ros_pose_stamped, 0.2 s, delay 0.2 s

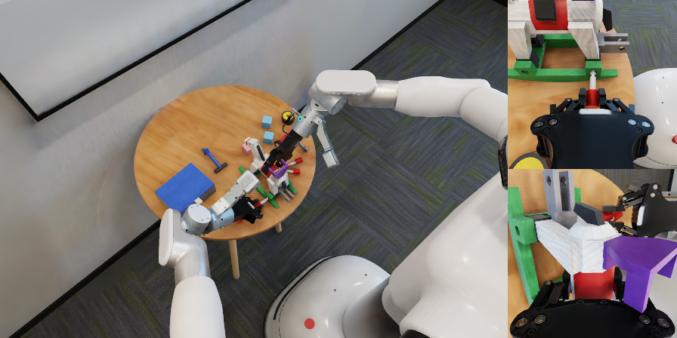R 478 2 91, 1 71 -71, 1 71 71, 40. L 432 93 40, -1 -77 -64, -100 0 1, 15. Camera 134 358 932, 38 -33 -86, -64 -77 0
right_pose: {position: {x: 0.4776, y: 0.0017, z: 0.0908}, orientation: {x: 0.006, y: 0.924, z: 0.381, w: 0.002}}
right_gripper: {position: 0.0400}
left_pose: {position: {x: 0.4316, y: 0.0932, z: 0.0397}, orientation: {x: 0.642, y: -0.639, z: 0.296, w: 0.305}}
left_gripper: {position: 0.0154}

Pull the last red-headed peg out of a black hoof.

right_pose: {position: {x: 0.4776, y: 0.0016, z: 0.0908}, orientation: {x: 0.006, y: 0.925, z: 0.381, w: 0.002}}
right_gripper: {position: 0.0000}
left_pose: {position: {x: 0.4361, y: 0.1019, z: 0.0446}, orientation: {x: 0.658, y: -0.622, z: 0.303, w: 0.297}}
left_gripper: {position: 0.0000}
